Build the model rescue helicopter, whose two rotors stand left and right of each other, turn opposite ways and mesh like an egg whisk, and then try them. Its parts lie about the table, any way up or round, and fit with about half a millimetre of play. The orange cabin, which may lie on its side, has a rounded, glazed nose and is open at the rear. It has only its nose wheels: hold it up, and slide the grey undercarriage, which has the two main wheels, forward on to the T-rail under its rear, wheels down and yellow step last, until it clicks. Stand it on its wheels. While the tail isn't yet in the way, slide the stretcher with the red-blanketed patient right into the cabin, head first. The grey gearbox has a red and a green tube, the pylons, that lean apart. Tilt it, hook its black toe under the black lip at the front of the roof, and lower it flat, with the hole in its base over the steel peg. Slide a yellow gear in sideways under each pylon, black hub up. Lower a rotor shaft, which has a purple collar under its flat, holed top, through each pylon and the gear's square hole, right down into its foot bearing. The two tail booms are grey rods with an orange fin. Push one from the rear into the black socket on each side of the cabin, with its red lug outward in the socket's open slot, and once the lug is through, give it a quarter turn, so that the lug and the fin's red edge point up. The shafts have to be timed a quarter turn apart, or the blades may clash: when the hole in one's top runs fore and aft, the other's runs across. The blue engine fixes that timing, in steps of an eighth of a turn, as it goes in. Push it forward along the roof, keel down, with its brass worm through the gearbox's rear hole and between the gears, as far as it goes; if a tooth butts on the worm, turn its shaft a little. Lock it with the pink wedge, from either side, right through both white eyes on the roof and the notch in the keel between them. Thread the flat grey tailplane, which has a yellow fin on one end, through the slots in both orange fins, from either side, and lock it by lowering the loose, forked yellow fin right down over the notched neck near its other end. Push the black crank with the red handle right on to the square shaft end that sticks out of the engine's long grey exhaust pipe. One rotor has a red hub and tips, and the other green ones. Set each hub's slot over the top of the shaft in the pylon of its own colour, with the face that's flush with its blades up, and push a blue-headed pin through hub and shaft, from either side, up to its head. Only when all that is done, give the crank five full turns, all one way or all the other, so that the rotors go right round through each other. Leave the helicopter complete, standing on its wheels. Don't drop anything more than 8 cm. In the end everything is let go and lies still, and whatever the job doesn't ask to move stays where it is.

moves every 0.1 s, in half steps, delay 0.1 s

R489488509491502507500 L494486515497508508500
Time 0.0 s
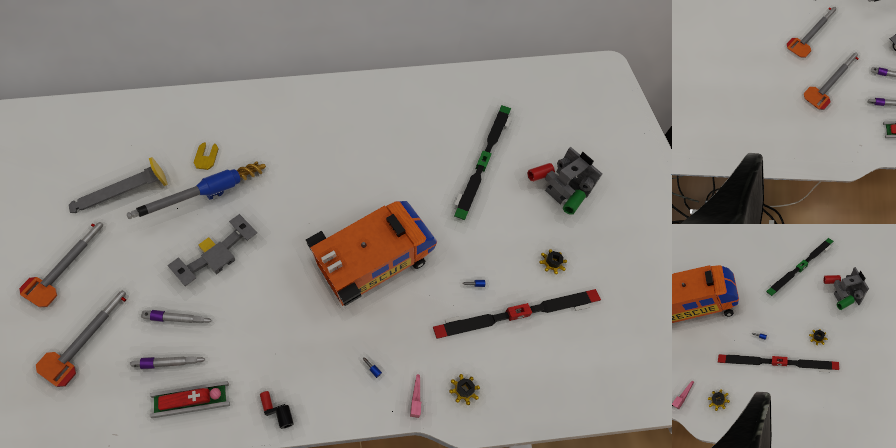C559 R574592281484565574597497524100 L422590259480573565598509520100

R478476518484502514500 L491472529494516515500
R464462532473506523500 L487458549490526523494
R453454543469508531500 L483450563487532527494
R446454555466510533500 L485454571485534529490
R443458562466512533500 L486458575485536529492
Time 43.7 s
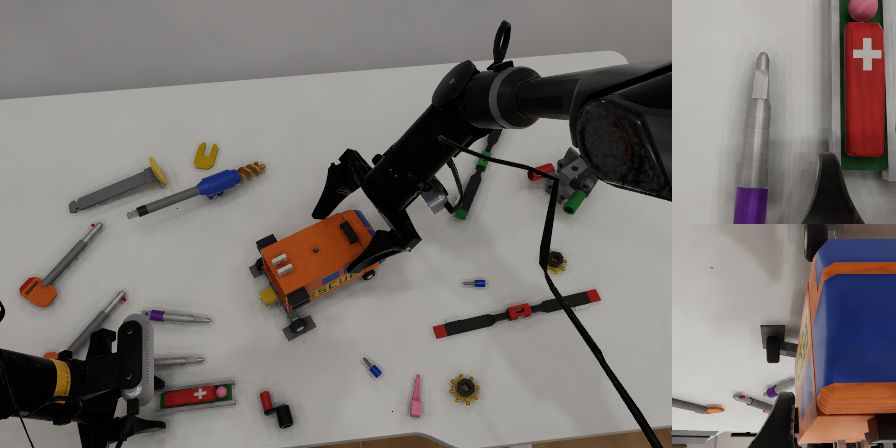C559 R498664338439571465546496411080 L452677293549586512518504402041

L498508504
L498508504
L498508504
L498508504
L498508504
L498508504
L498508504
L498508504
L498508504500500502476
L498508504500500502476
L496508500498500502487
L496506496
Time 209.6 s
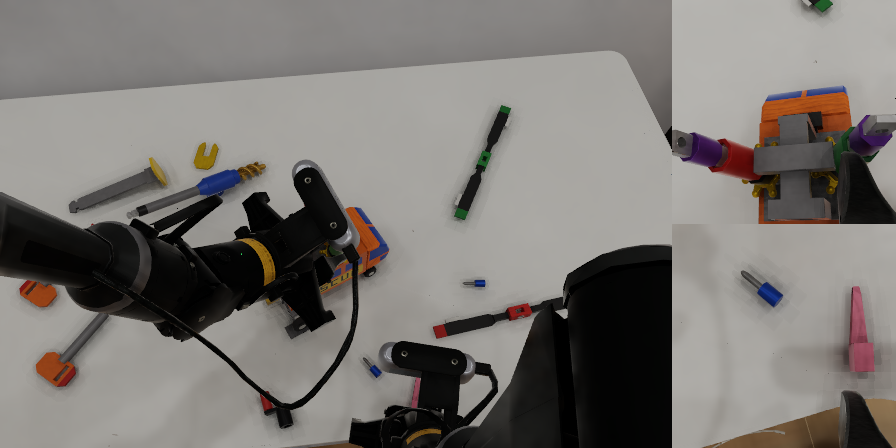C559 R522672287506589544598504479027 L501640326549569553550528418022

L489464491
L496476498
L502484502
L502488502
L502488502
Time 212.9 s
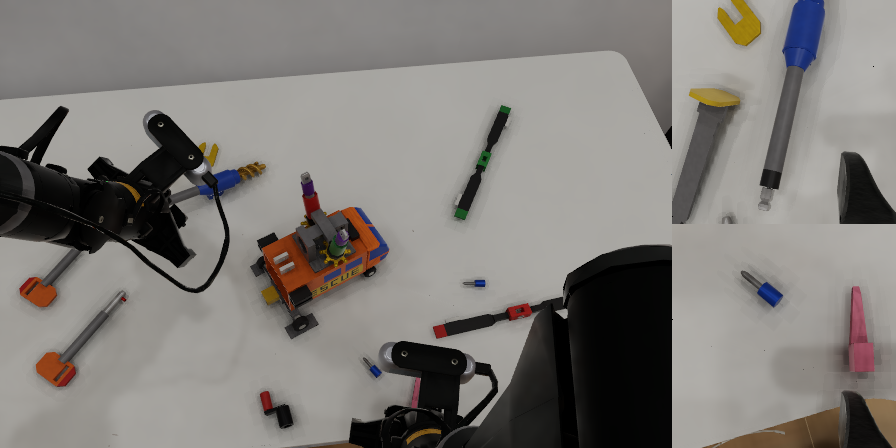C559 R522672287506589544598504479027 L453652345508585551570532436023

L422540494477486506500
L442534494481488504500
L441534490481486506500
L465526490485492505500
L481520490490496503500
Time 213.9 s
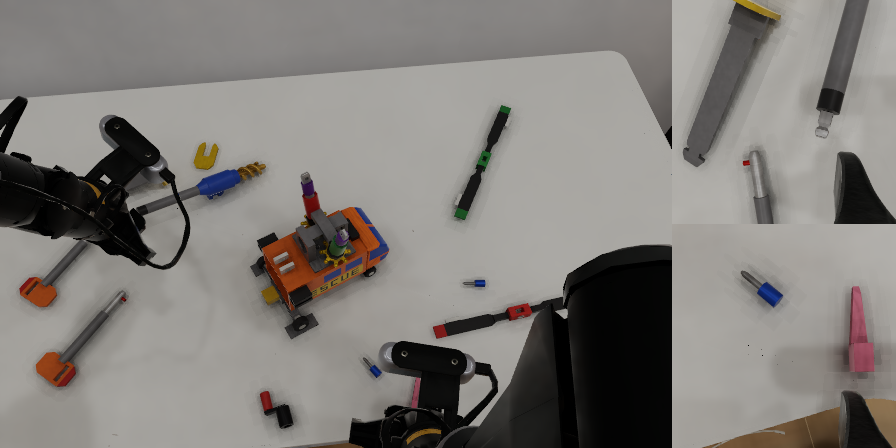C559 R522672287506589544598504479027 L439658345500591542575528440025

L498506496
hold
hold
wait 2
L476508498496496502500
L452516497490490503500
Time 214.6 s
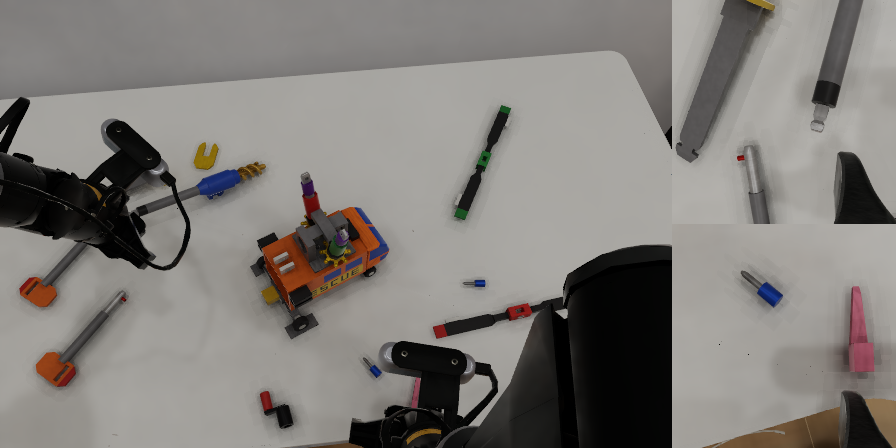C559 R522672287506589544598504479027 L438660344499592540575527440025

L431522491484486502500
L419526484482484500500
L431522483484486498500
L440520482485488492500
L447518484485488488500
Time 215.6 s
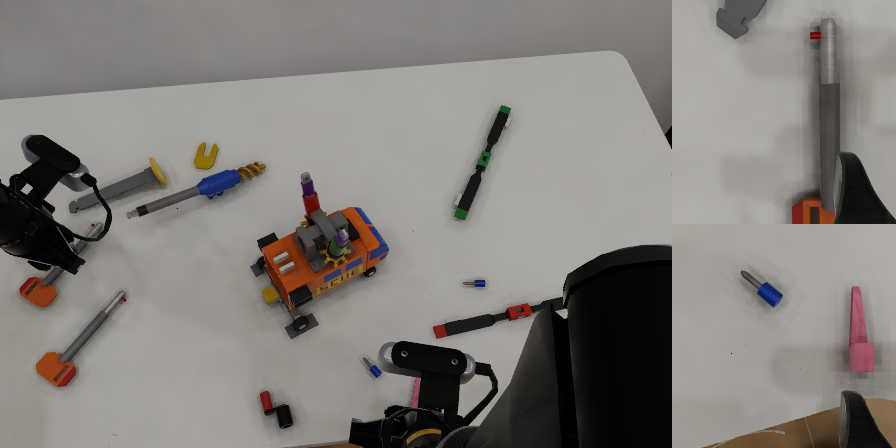C559 R522672287506589544598504479027 L416667341500597524584513448025

L484504496499496488500
L484504496499496488500
L486504497499496488500
L486504499499498488500
L486504499499496488500
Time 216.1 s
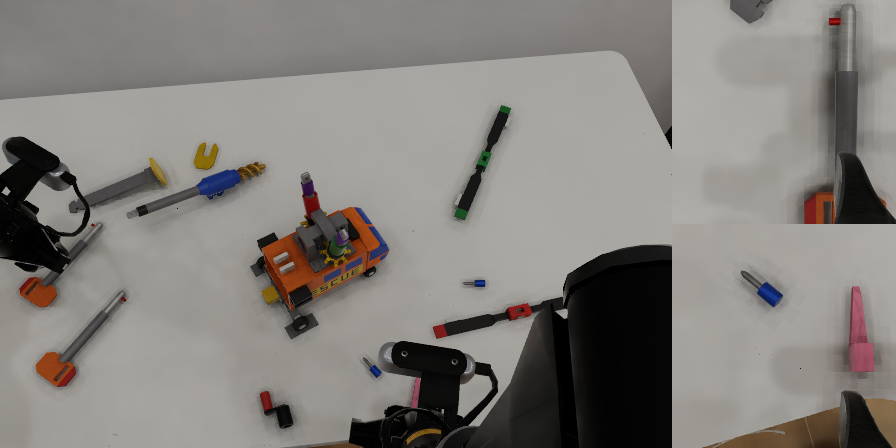C559 R522672287506589544598504479027 L411668340507597523586506450025

L492502499499498492500
hold
hold
hold
L504500498
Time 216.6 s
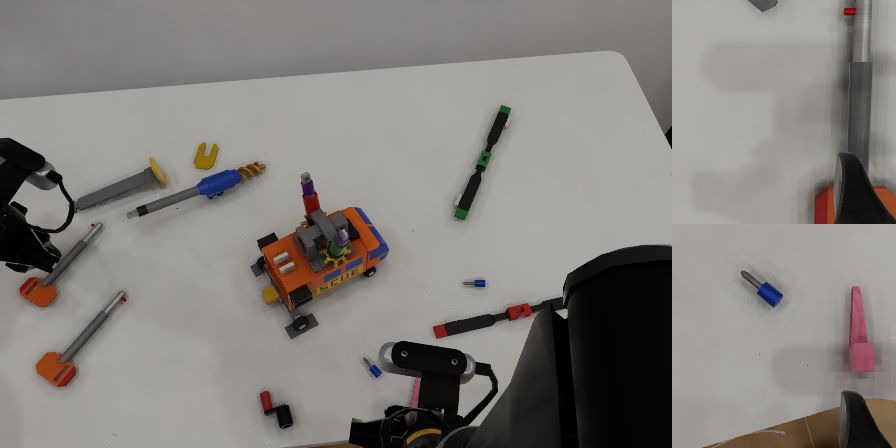C559 R522672287506589544598504479027 L410668340509597523587504451025

hold
hold
hold
hold
hold
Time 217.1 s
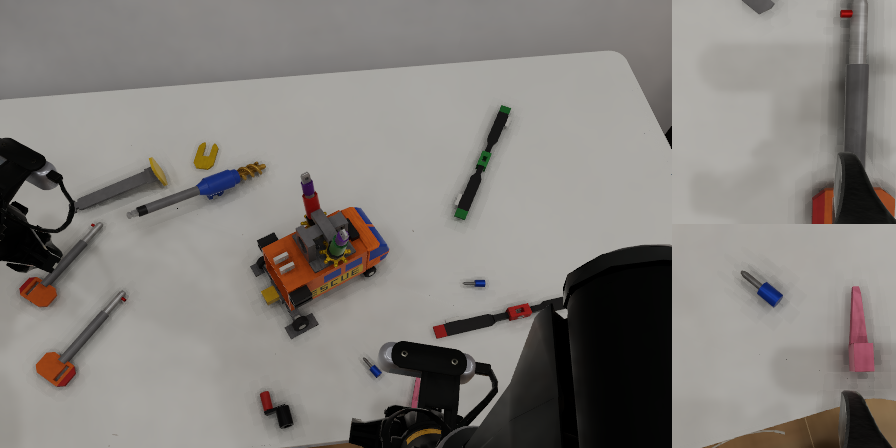C559 R522672287506589544598504479027 L410668340509597523587503451025

L502518504
L503530508
L503532508
L503528512
L503522514
L500520516
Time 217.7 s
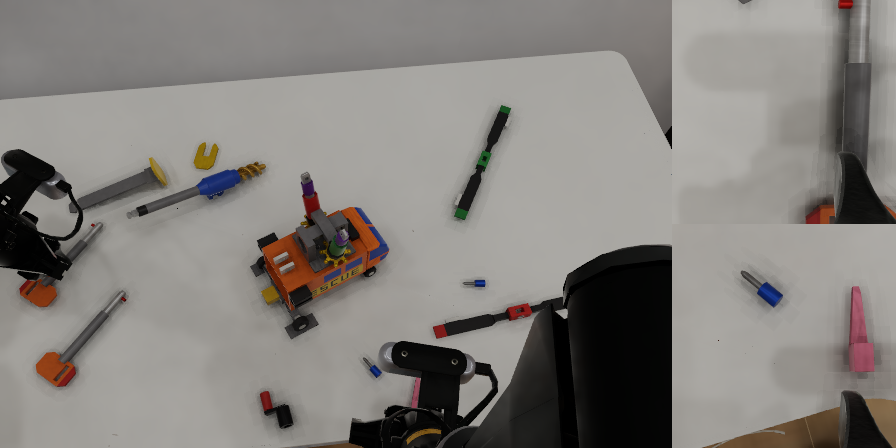C559 R522672287506589544598504479027 L412675340511597521587500451025

L498518516
L499512514
L499512514
L499512514
L497514514
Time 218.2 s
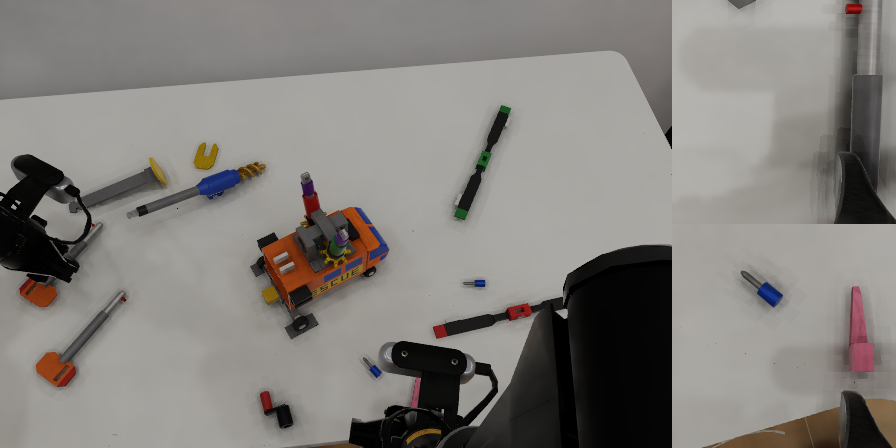C559 R522672287506589544598504479027 L412678341511597521587500451025

L497510512
L497504512
L497500510
L495498510
L495498510
L495498510
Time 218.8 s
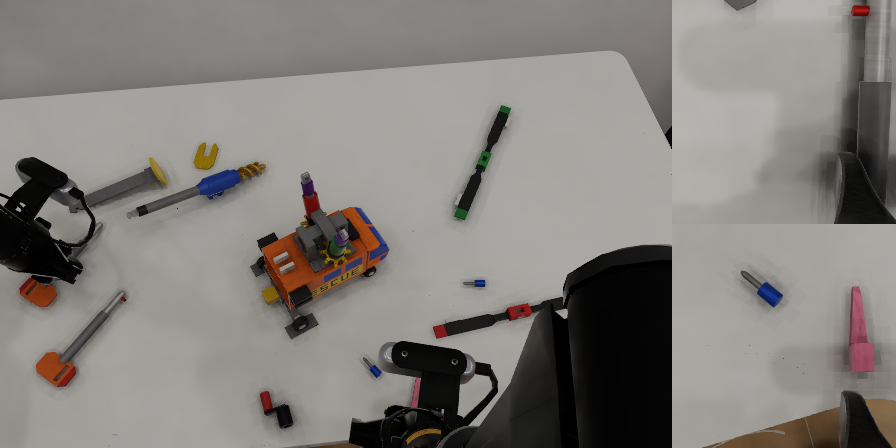C559 R522672287506589544598504479027 L412679342511597521587501451025

L497498508
L498500504
L500500502
hold
hold
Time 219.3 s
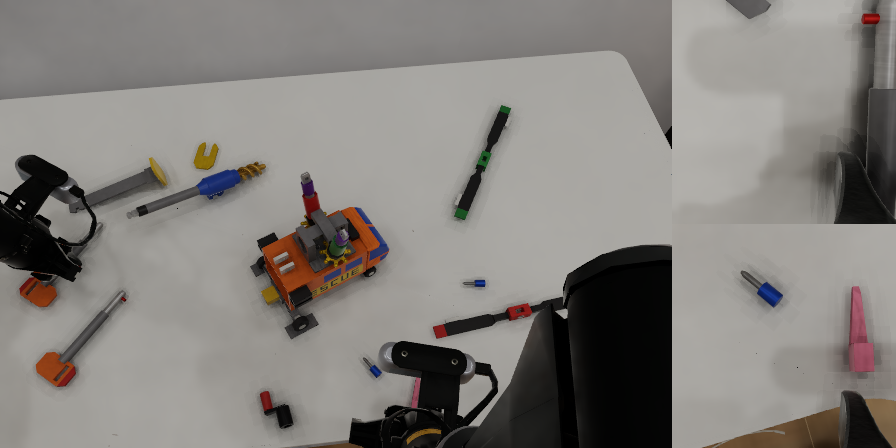C559 R522672287506589544598504479027 L412679343510597522587503451025

hold
L500500500500500498480
L500500500500500498480
L500500500500500498492
L498500498500500500495
L498500498500500500495
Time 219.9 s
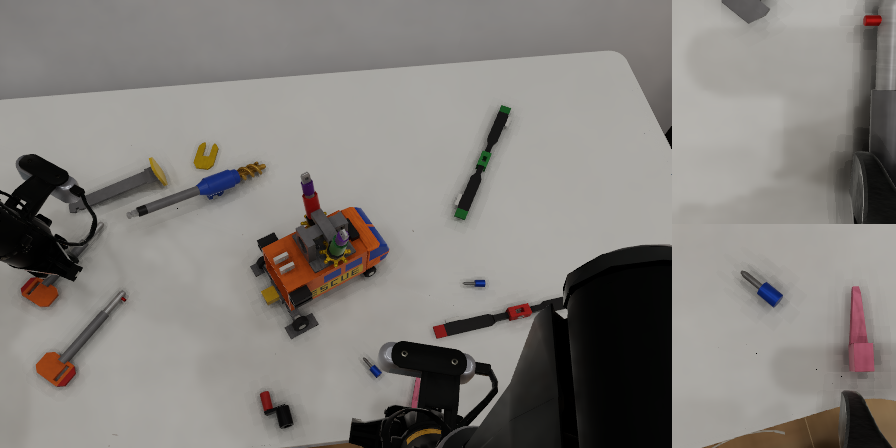C559 R522672287506589544598504479027 L412679343510597523587503451011

L498500498500500500495
L498484496
L500466496
L500450496
L498438498
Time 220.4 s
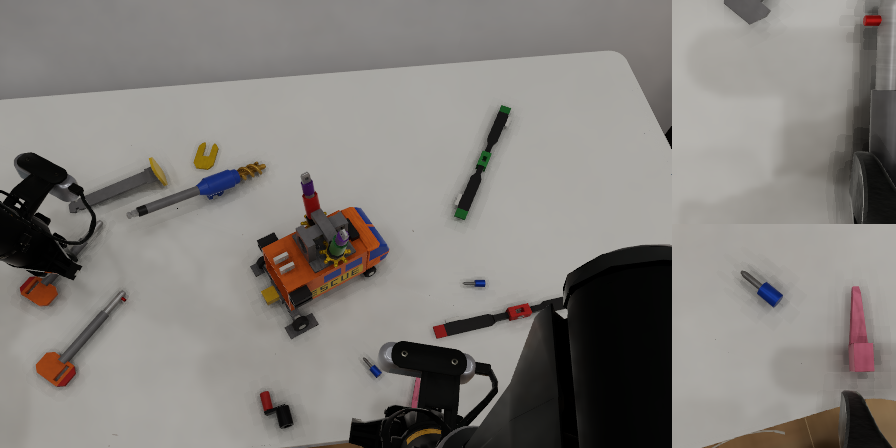C559 R522672287506589544598504479027 L412676343510597524587503452011

L500456496
L503476492
L503490490
L503492490
L503492492
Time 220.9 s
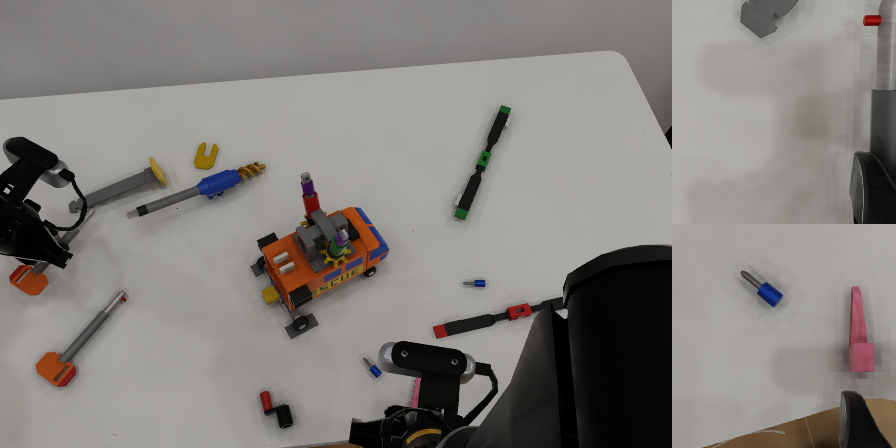C559 R522672287506589544598504479027 L412671343510597524587503451011

L503492494
L500492496
L500496498
hold
hold
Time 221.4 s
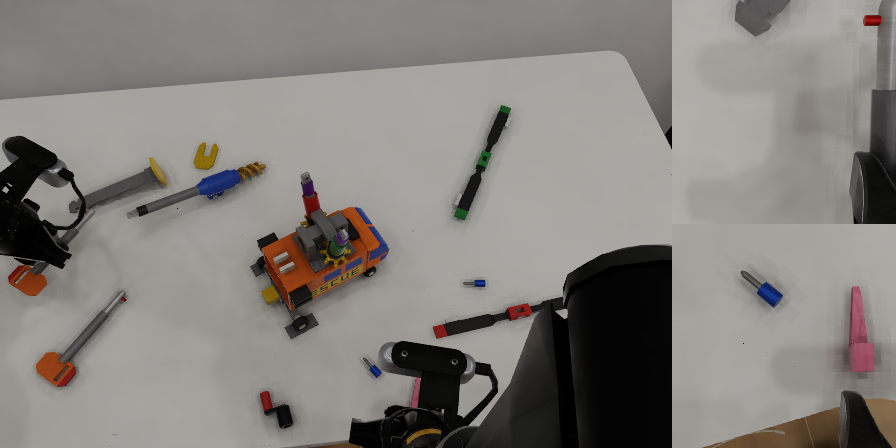C559 R522672287506589544598504479027 L412670343510597523587503450011

hold
L513476495500504498490
L527454491502508498490
L550450485502516500490
L568456481502524500490
L583466476502528502490
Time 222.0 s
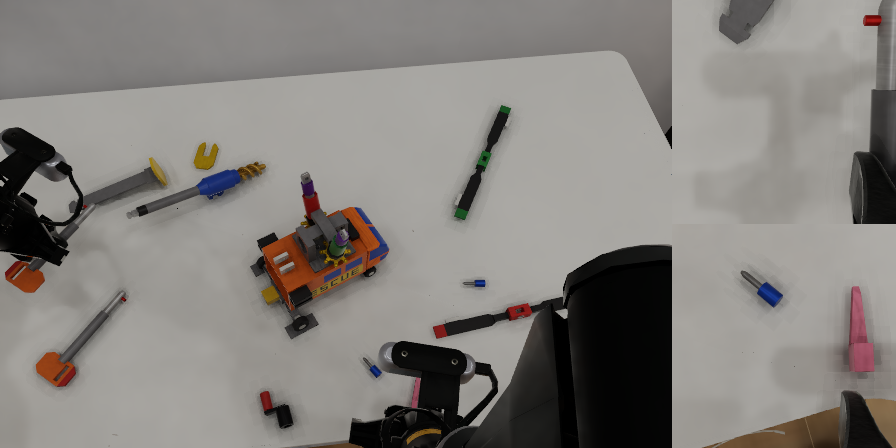C559 R522672287506589544598504479027 L420662340512597523583503444012

L585476471500530502490
L585482471502530502490
L583486472502530502490
L558490482502522502490
L558494484504520502490
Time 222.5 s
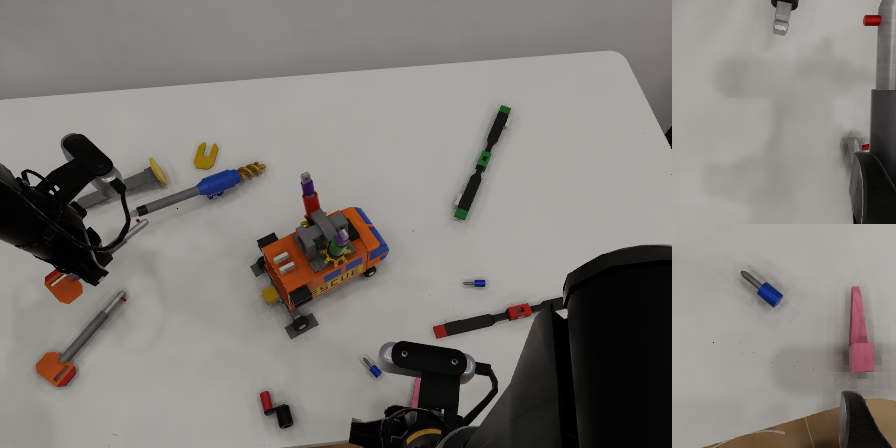C559 R522672287506589544598504479027 L436658332516597518570502429012

L564498483504522502490
L577500476504526502490
L558500486504518500490
L557508490506516501490
L557514496506514503490
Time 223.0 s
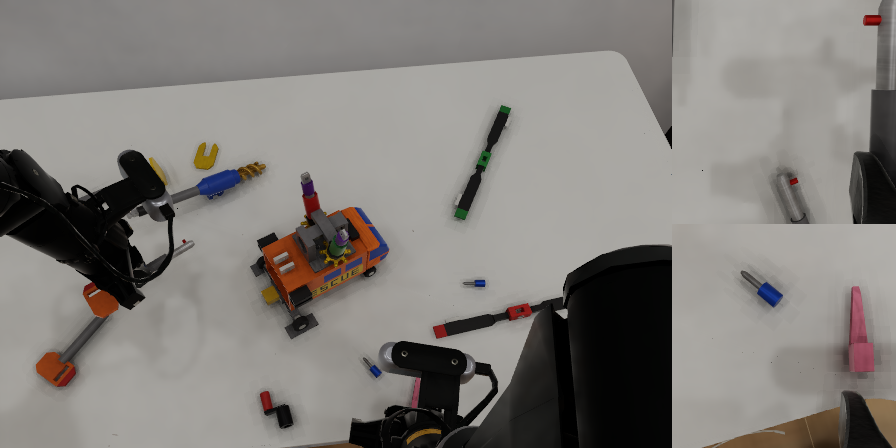C559 R522672287506589544598504479027 L448658327519597516560502420012

L559518496506516503490
L553520495504514502490
L537520494502508502490
L528520501
L523518508
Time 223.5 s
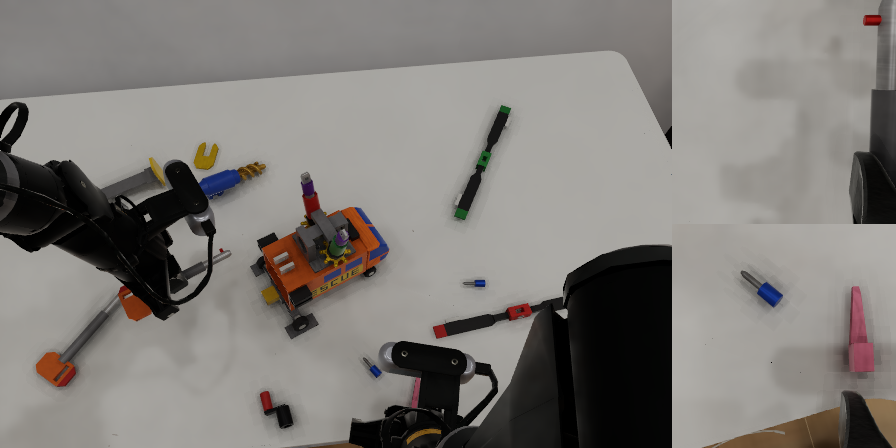C559 R522672287506589544598504479027 L458660326520597516552504415012

L523518512500500500490
L520514518
L518512518
L519512514
L519514514
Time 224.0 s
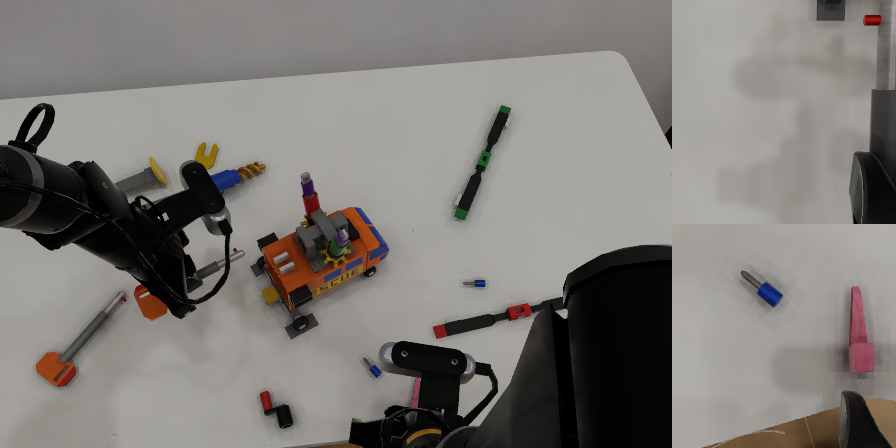C559 R522672287506589544598504479027 L462661327520597516553503415012

L515512512
L511510509
L507510507
L505508507
L505508507
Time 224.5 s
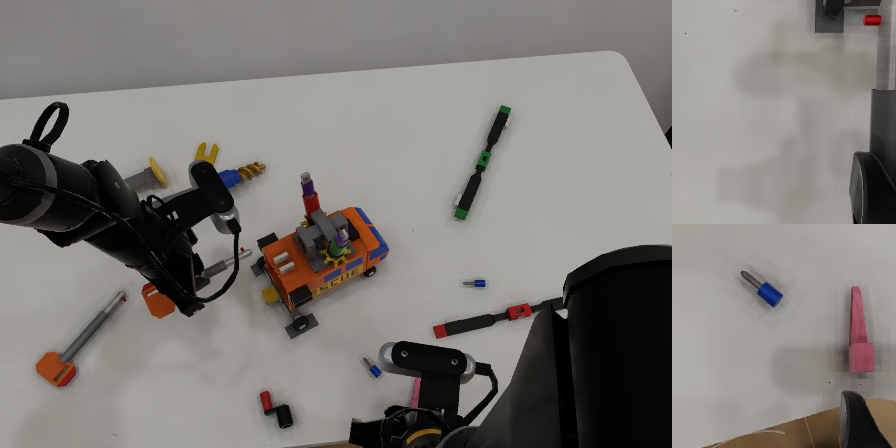C559 R522672287506589544598504479027 L463662328520597516552503415012

L505508507
L503506506
L502504504
L500502504
hold
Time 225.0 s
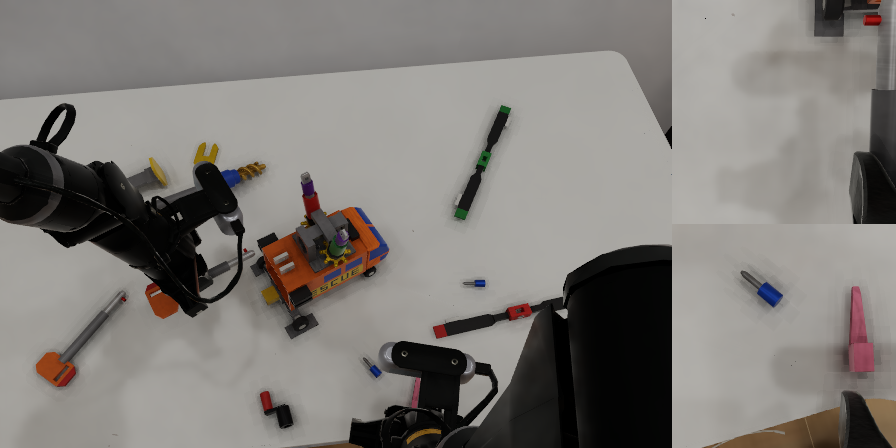C559 R522672287506589544598504479027 L463663328520597516552504415012

hold
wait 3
L506500503502502500490
L509502507
L509500507
L506500505
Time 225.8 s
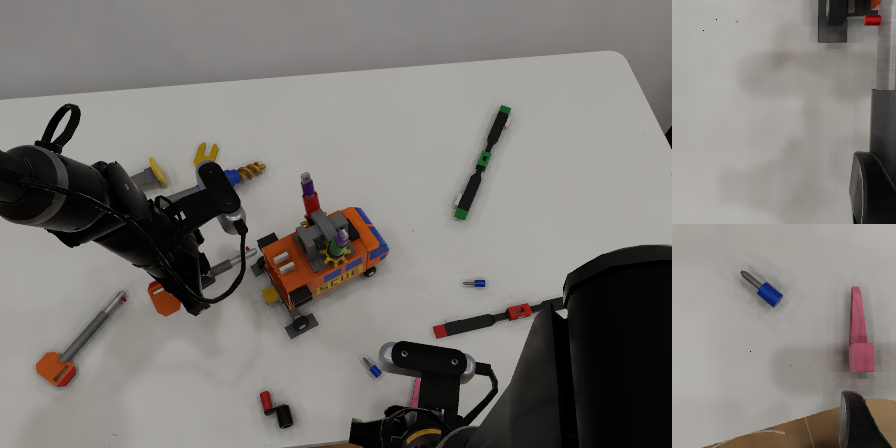C559 R522672287506589544598504479027 L465663329520597517551505414012

hold
hold
hold
hold
hold
L504502502
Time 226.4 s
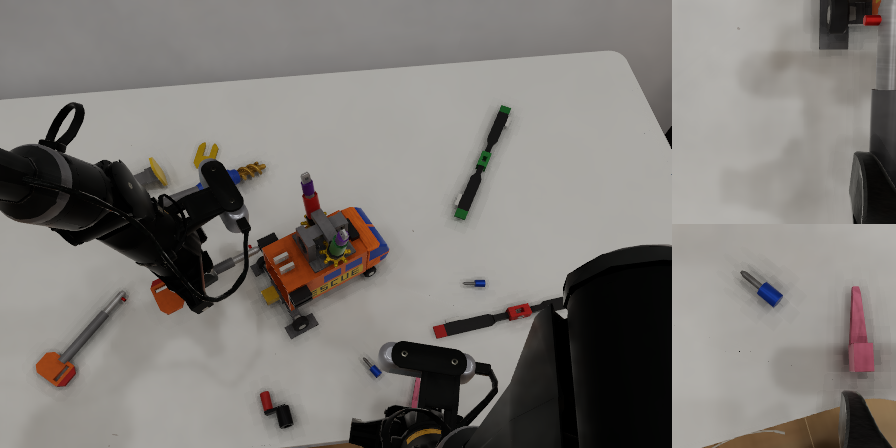C559 R522672287506589544598504479027 L465663330519597517552505414012

L508500505
L510500505
L512500505
L508500503
L506498501
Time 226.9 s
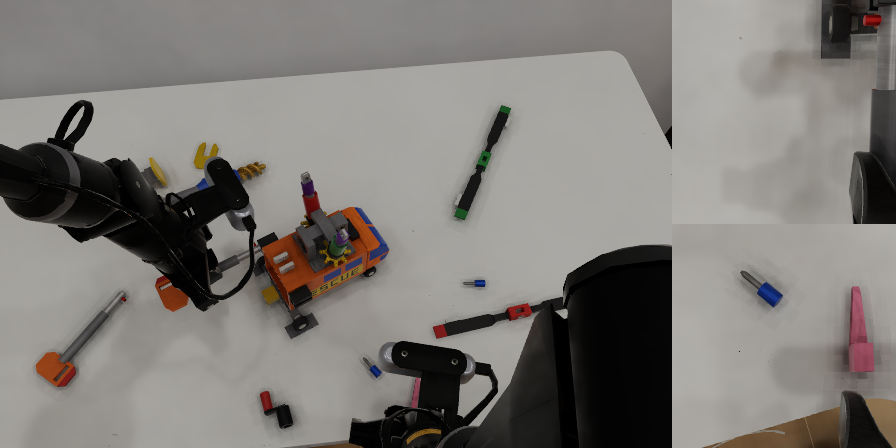C559 R522672287506589544598504479027 L466663331519597518551505414012

hold
hold
hold
L506500501498500502490
L512498503
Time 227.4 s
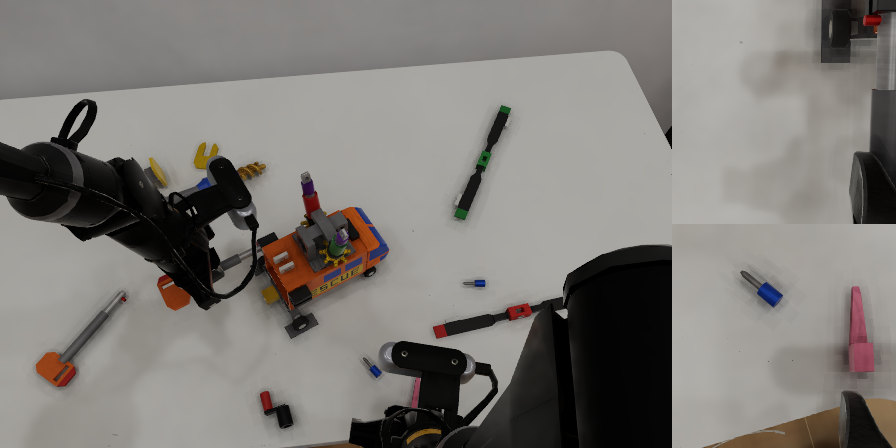C559 R522672287506589544598504479027 L467663331519597518552505415012

L513498507
L515500508
L515500508
L515500508
L515498508
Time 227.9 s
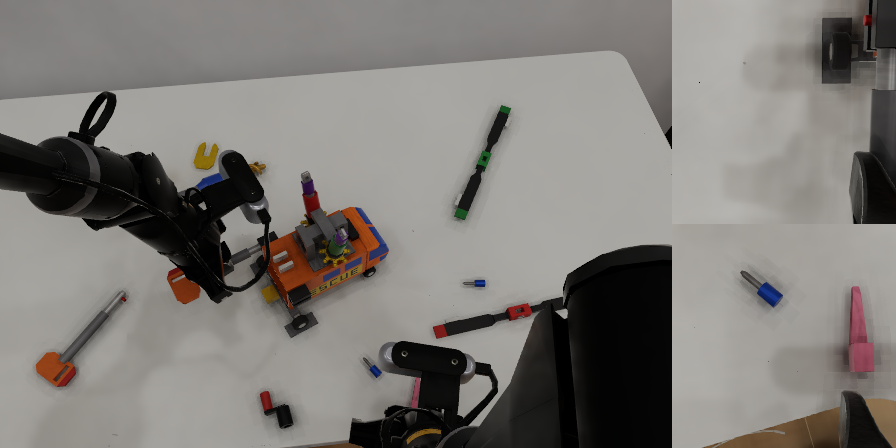C559 R522672287506589544598504479027 L470663333518597518551506414012

L515498508
L512500505
L512500505
L512500505
L510500503
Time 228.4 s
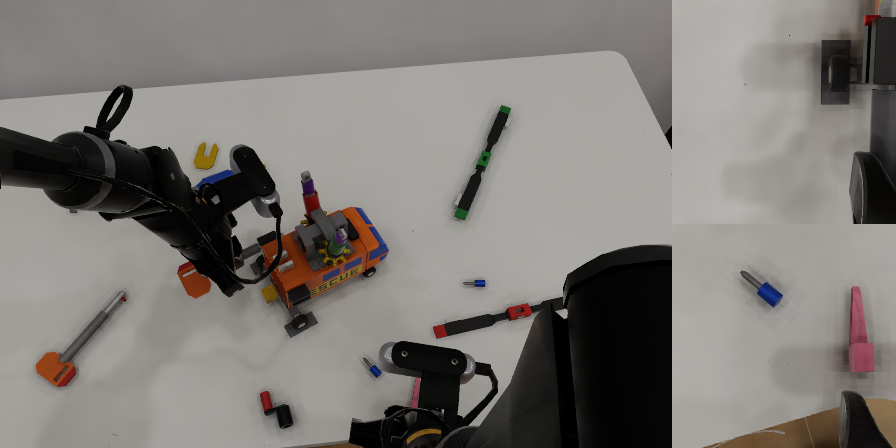C559 R522672287506589544598504479027 L473663335518597517551506414012

L504500500
L504500498
L504500498
L504500498
L504500498
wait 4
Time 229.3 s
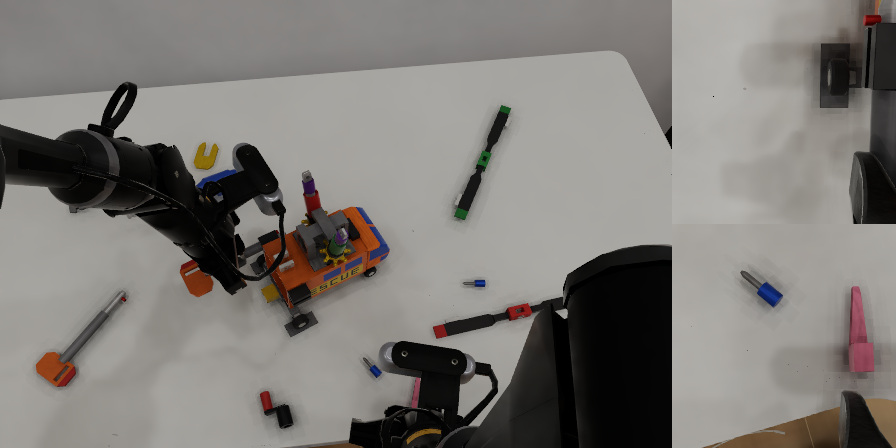C559 R522672287506589544598504479027 L473663335518597517551505414012

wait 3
L500500498500502498514
L500500500500502498514
L500500500500500500510
hold
L494500499
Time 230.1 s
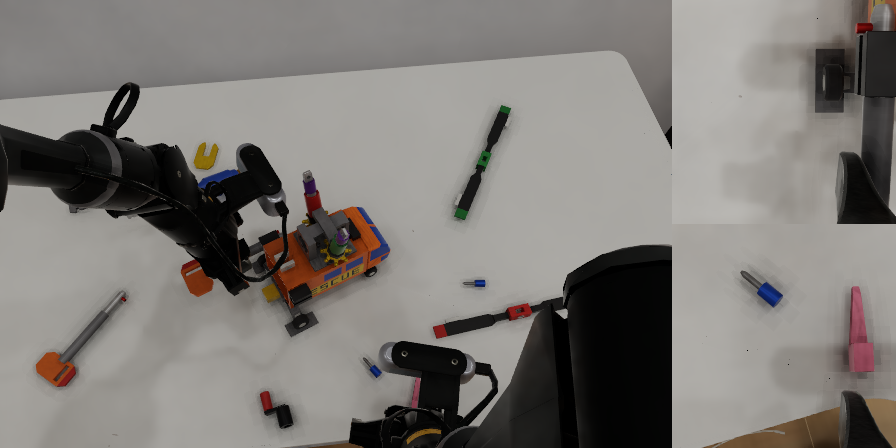C559 R522672287506589544598504479027 L474663335519597517551505414024

L494500501
L488476499500502500500
L480452496500506500500
L463460484493504509518
L454478475486502517518
L453498471482498520509
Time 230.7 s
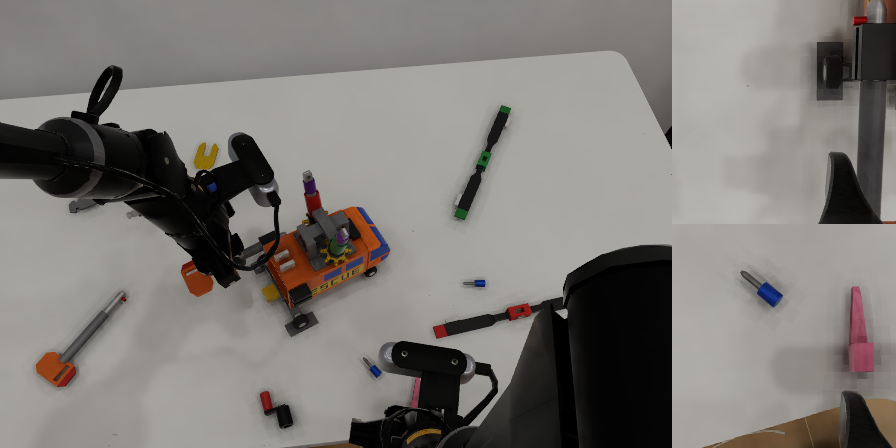C559 R522672287506589544598504479027 L469659333514598512549504413041

L458504478486496521511
L465502488490496517511
L470502495495496514505
L474502495495498512500
L476506496495498512500
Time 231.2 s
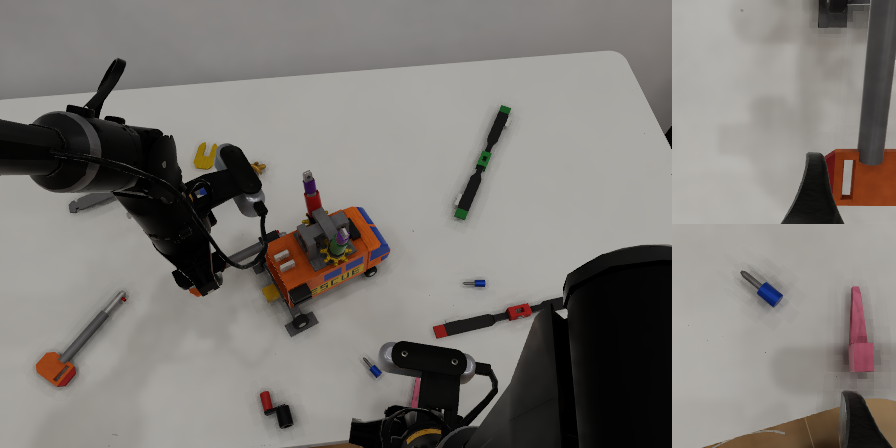C559 R522672287506589544598504479027 L464660330504600507550503413051

L476506496495498512500
L479508494495496512500
L481506494495498510500
L486504497497498506500
L492502499
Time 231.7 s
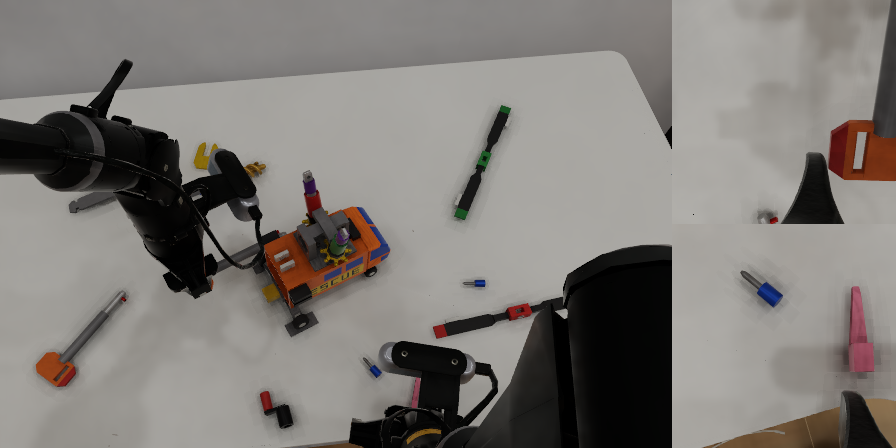C559 R522672287506589544598504479027 L461661329498600504551504414051

L496502500
L496502500
L496502500
hold
hold
L496510498500500500500
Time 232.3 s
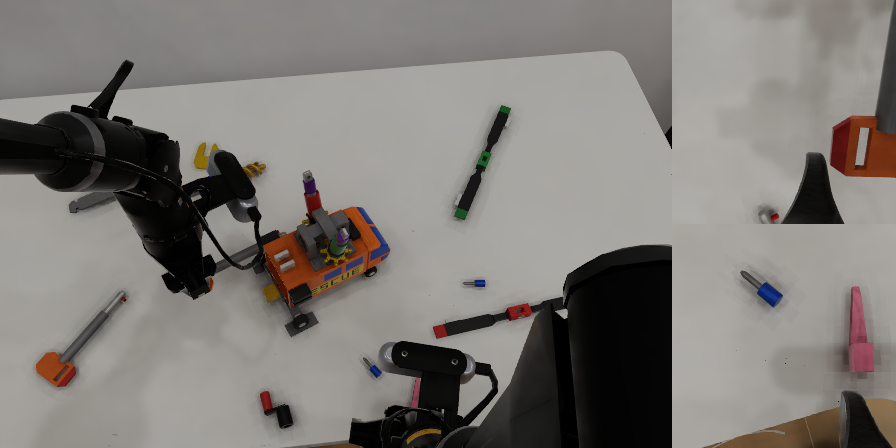C559 R522672287506589544598504479027 L460661329498600503551504414051

L496518498500502498500
L498522498500502498496
L498522498
L500518500502502498495
L502516502
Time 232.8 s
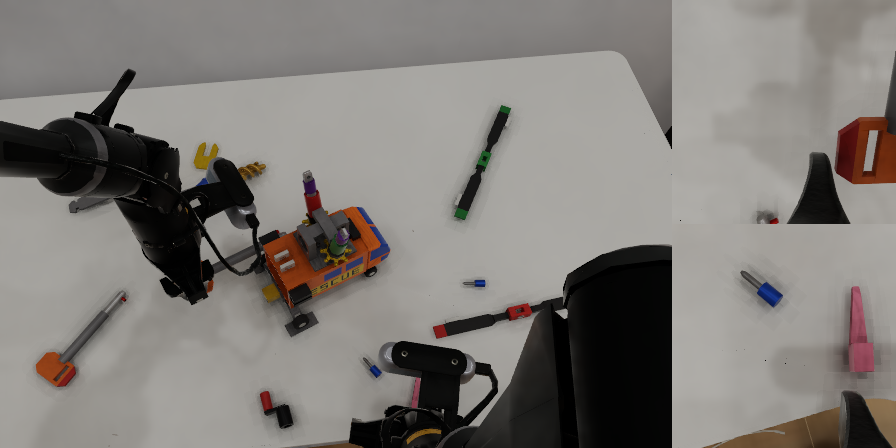C559 R522672287506589544598504479027 L459665329497600503550504414046

L502518502502500498491
L502518500502500498492
L504518500502500498481
L504516502504500498484
L504512498504500498476
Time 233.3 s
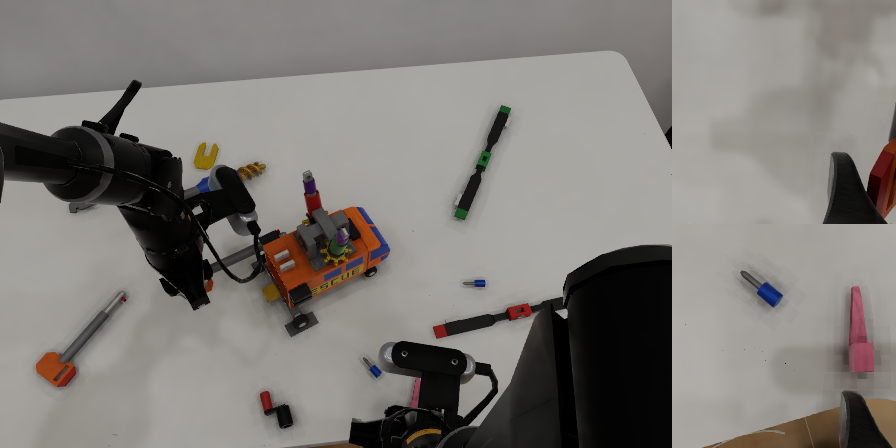C559 R522672287506589544598504479027 L460668329497600502550503414024

L507508495502500498483
L507504495502500498494
L506504497
L504504496
L504502496
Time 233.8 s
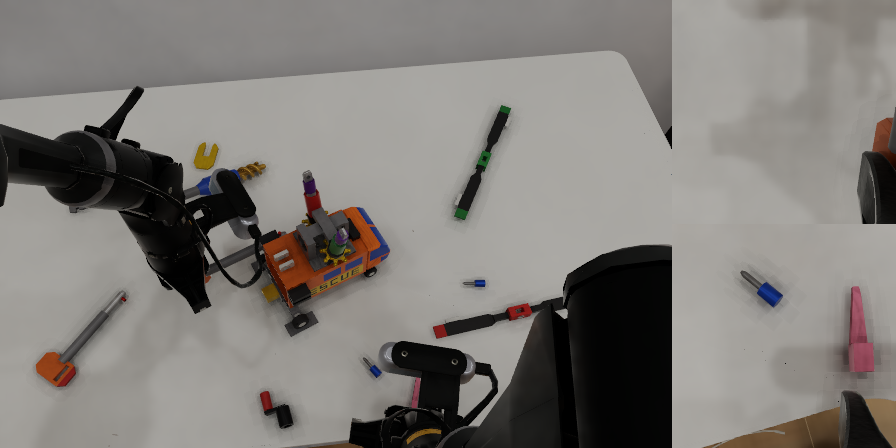C559 R522672287506589544598504479027 L460668328498600503550504414004

L504502498
L504502498
L504502498
L504502498
L504500498
hold
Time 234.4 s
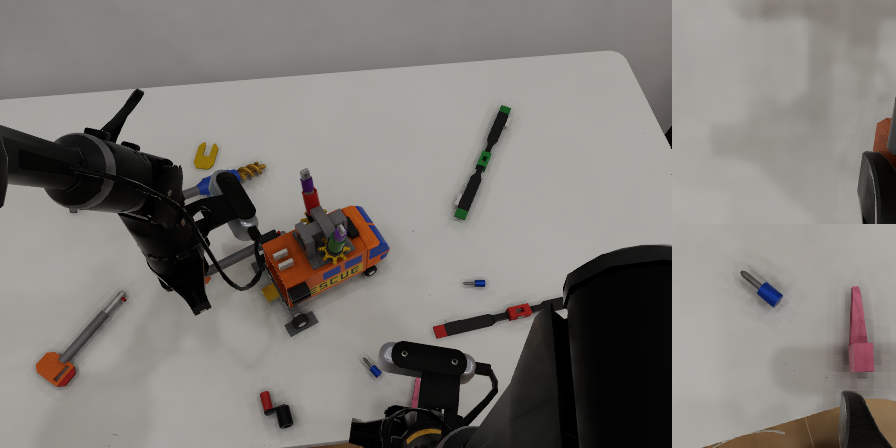C559 R522672287506589544598504479027 L460669328498600504550504414004

hold
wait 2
L504500500500500500512
L502500500500500500512
L500500500500500500507
L494500501
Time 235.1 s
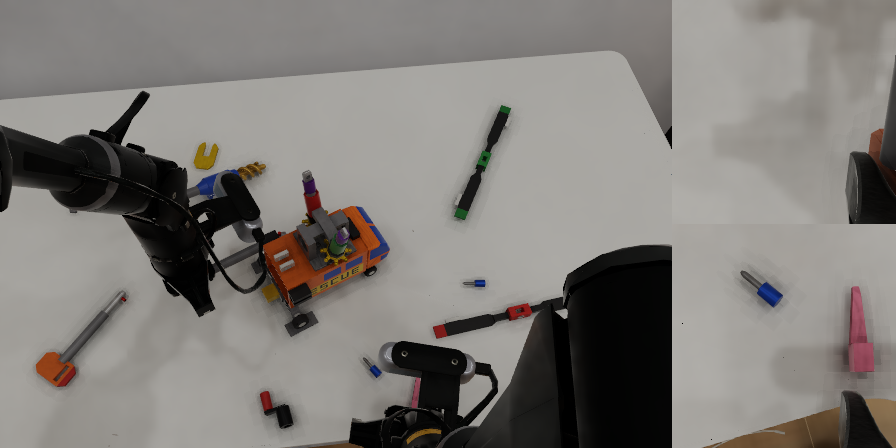C559 R522672287506589544598504479027 L461669328498600504549504413015

L494500501
L494500501
L494478499
L496458498
L498436496
L498424496
L498446496
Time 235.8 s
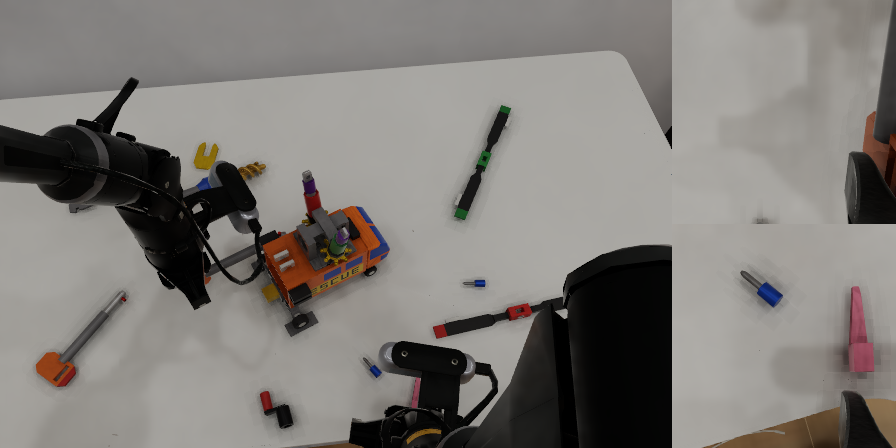C559 R522672287506589544598504479027 L460661329498600505550506414016

L499470494
L501488492
L501492494
L500492496
L500492496
